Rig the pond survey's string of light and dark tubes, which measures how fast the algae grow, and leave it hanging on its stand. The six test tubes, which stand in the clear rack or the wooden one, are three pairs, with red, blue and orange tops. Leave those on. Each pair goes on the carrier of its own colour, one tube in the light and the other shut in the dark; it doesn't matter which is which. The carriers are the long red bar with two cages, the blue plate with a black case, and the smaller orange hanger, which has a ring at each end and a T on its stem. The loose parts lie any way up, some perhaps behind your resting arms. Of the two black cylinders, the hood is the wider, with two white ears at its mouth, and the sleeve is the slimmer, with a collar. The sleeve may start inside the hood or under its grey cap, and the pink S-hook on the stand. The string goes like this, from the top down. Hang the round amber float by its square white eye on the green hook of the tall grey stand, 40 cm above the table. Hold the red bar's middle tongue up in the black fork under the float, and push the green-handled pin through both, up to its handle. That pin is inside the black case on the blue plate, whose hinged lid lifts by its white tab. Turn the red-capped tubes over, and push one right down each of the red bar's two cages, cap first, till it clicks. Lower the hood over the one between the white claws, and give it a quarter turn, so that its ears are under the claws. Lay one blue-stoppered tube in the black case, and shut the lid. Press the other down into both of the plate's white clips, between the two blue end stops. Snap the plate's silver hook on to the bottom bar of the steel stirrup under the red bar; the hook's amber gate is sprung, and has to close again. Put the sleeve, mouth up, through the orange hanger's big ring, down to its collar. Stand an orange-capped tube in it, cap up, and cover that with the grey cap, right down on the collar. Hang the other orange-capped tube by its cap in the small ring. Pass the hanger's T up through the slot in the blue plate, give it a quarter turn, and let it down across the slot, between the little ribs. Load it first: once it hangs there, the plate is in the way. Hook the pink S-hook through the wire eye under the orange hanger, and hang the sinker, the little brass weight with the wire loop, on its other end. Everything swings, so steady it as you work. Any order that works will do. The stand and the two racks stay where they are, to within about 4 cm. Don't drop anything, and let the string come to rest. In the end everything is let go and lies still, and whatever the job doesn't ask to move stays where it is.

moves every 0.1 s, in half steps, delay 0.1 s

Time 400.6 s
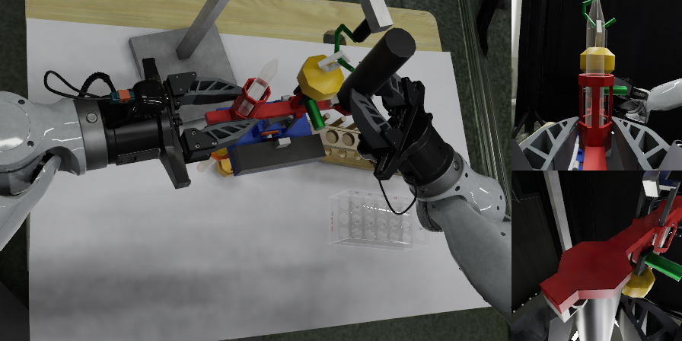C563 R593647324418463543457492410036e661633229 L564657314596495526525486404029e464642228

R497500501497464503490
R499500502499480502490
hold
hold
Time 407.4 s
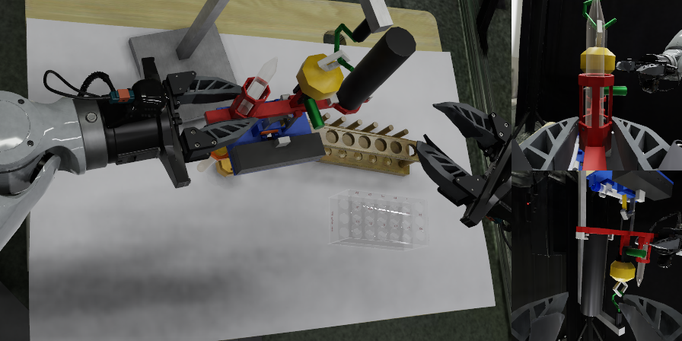C563 R612641310420514558441500419053e674565236 L564657314596495526525486404029e464642228

hold
hold
L499500502501498503490
L497498501502498505490
L497498501502496505490
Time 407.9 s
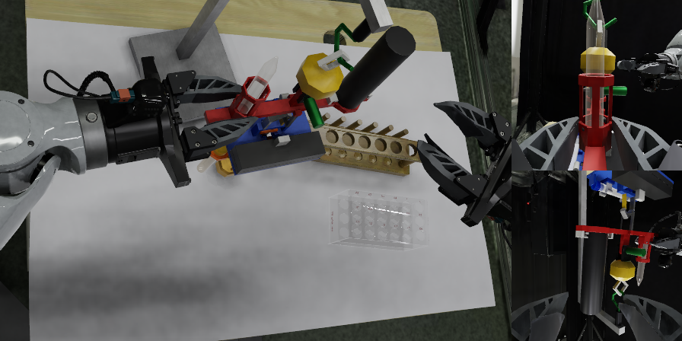C563 R612641310420514558441500419053e674565236 L564657314596495527526487404029e463642228

L499498502502496505490
L500500500503496503490
L499500502505496504490
L497498501504498506490
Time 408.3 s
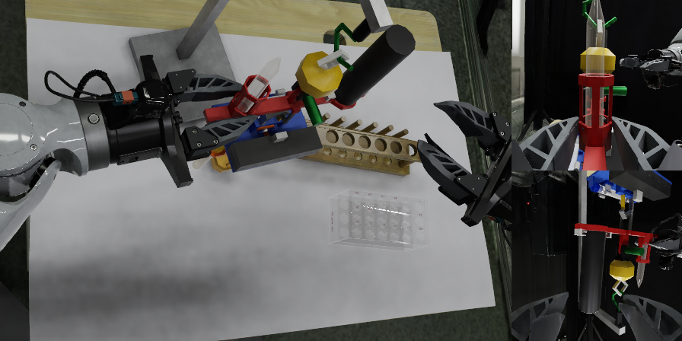C563 R612641310420514558441500419053e674565236 L563656315596498529529490405029e462641228

L497498501502498505490
L497498501502496505490
L499498502504496506490
L499500502505496504490
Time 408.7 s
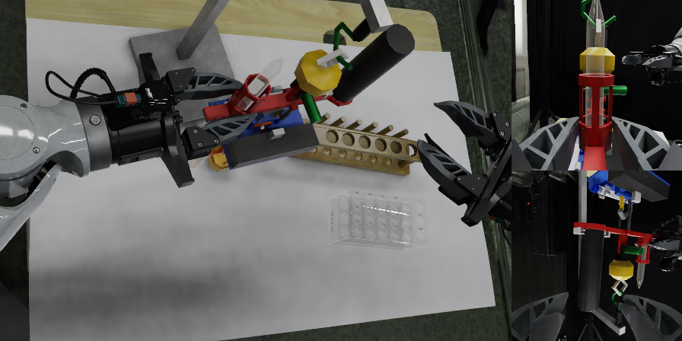C563 R612641310420514558441500419053e674565236 L563656315595501531531494405029e461641227

L499500502503496503490
L497498501502496505490
L497498501502496505490
hold
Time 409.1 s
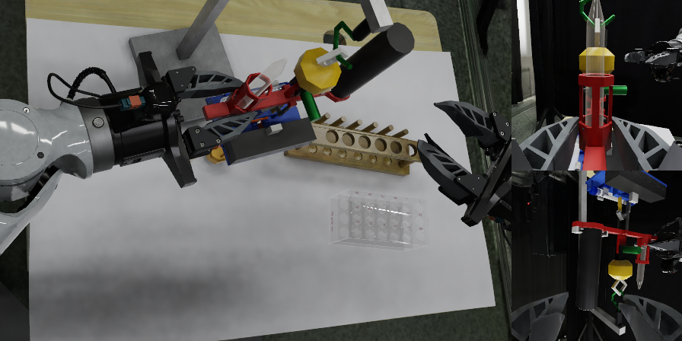C563 R612641310420514558441500419053e674564236 L563656315594503534534497406029e460640226

hold
L500500500500500500514
hold
hold
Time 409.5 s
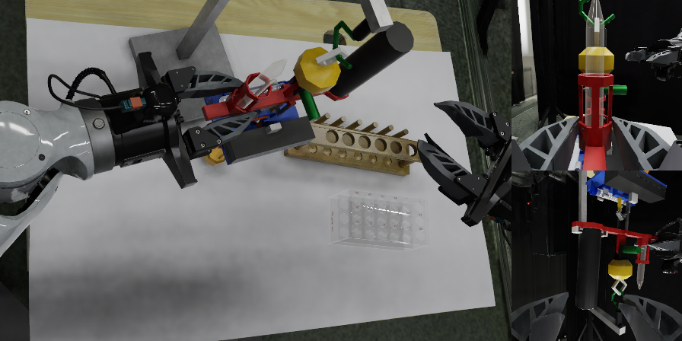C563 R612641310420514558441500419053e674564236 L563656315594504535535498406035e460640226

L500498500500500500492
L500498500500500500491
L500498500500500500494
hold
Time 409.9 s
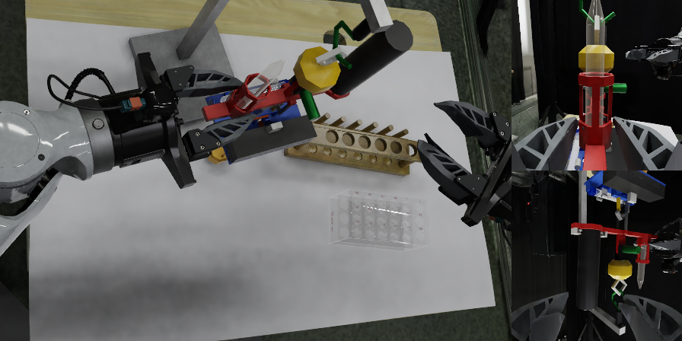C563 R612641310420514558441500419053e674564236 L562656315594504535535498406033e460640226

L502496501
L502496501
L502496501503500499505
L502496501503500499505
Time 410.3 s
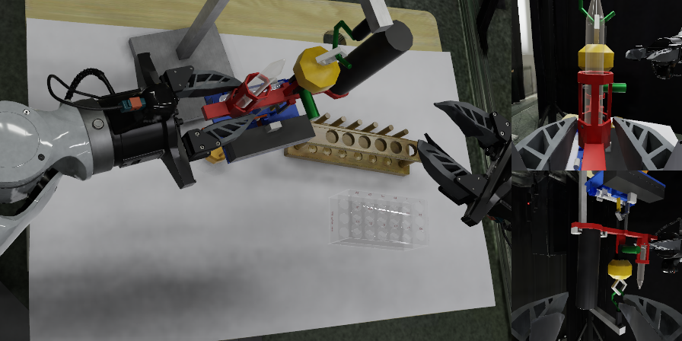C563 R612641310420514558441500419053e674564236 L562656315594505535535497406033e460640226

L502496501
L502496501
L502496501
hold
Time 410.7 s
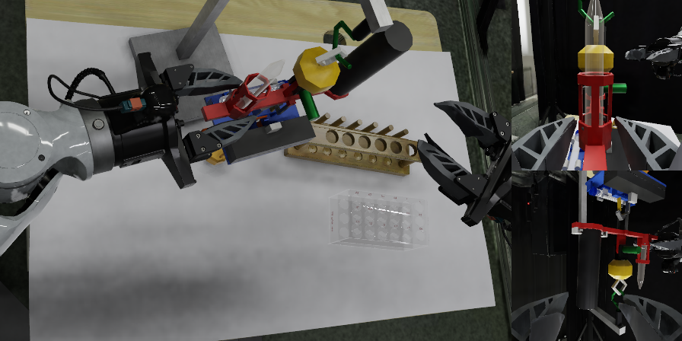C563 R612641310420514558441500419053e674564236 L563656315594504535535498406037e460640226

L500498500500500500513
L500498500500500500513
L500498500500500500508
hold
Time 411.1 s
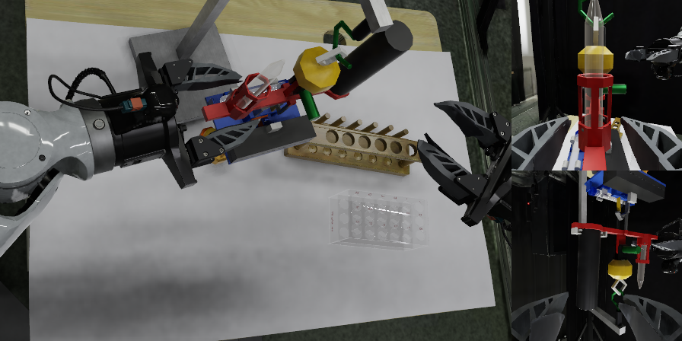C563 R612641310420514558441500419053e674564236 L563656315594504535535498406049e460640226

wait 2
L472498490
L443498481
L456500485
L463496485
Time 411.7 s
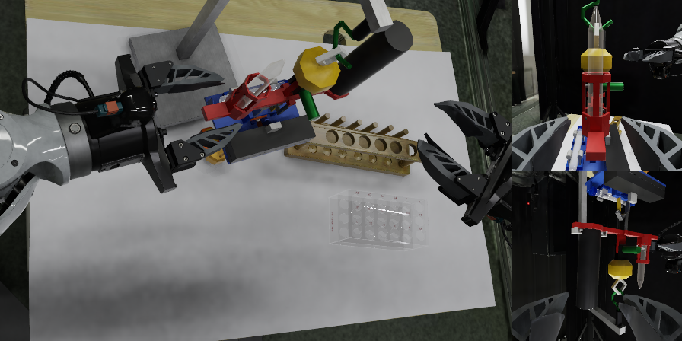C563 R612641310420514558441500419053e674564236 L556656313594504535535498406050e456637223

L460490482
L456494485
L478496490
L474476489
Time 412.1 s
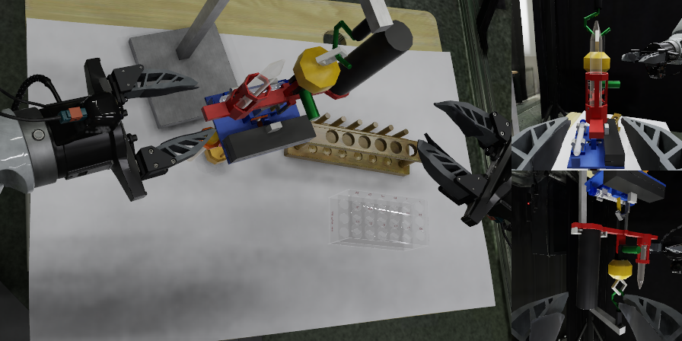C563 R612641310420514558441500419053e674564236 L549654311594504535535498406050e451632219

L463452483
L474466489
L494490494
hold
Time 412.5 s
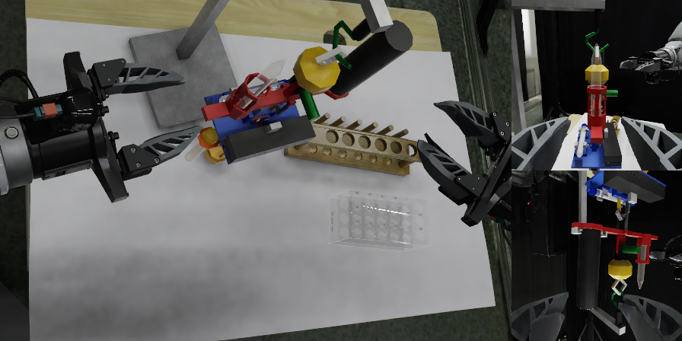C563 R612641310420514558441500419053e674564236 L544648309594504535535499406050e448627217

hold
hold
hold
hold
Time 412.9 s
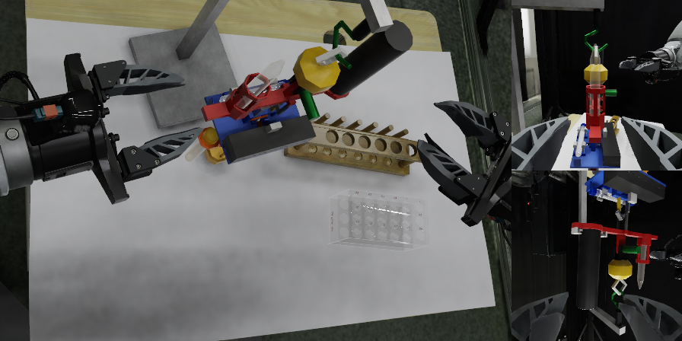C563 R612641310420514558441500419053e674564236 L544648309594504535535498406050e448627217

hold
hold
hold
hold
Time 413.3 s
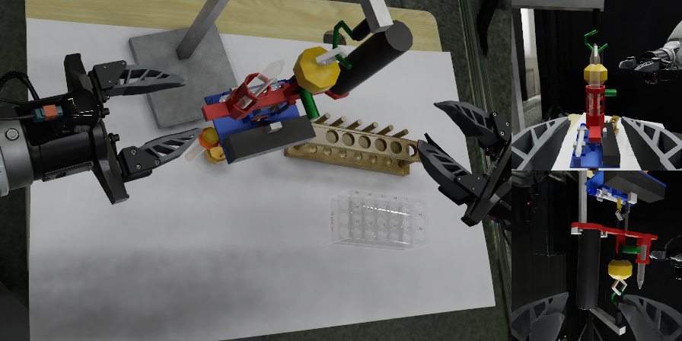C563 R612641310420514558441500419053e674564236 L544648308594504535535498406050e448627217

hold
hold
hold
hold
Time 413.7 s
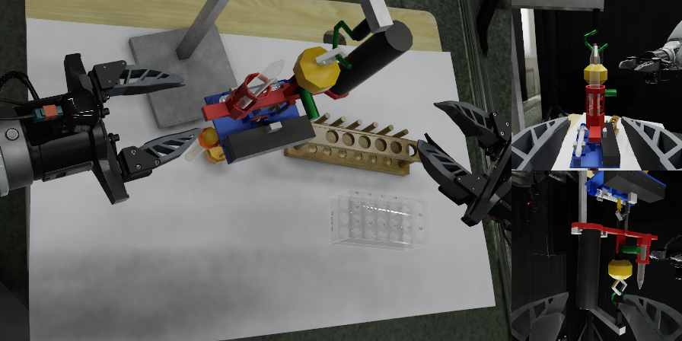C563 R612641310420514558441500419053e674564236 L544648308594504535535498406050e448627217

done
